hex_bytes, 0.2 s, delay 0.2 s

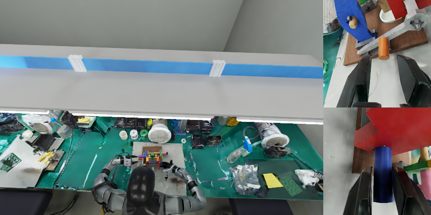R 35 1045 310, -74 48 47, -3 -72 69, 19. L -172 1042 344, 86 45 24, -2 50 -86, 30. Camera 1090, 2 76 64, 100 -2 0

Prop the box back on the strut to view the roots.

8018047FE800800800CEF8377E77768008008009F2
